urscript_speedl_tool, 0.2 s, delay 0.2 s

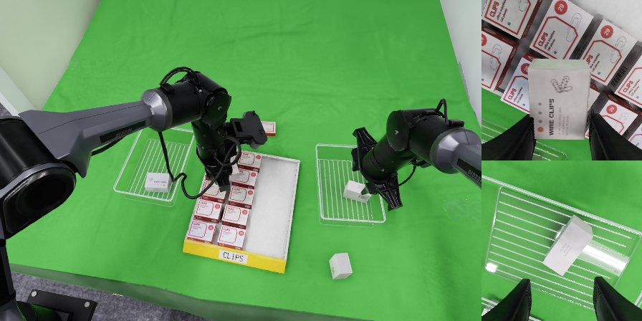R 255 596 316, 1 99 16, 27 15 -95, 45. L -48 592 338, 3 100 1, 28 0 -96, 38. Camera 689, 0 85 52, 100 0 0

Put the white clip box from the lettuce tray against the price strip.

speedl(in_tool([0.007, -0.008, 0.013, -0.09, 0.01, 0.43]), a=5) # right
rq_move(144) # right
speedl(in_tool([0.051, 0.102, 0.012, -0.02, -0.02, 0.36]), a=5) # left
rq_move(185) # left
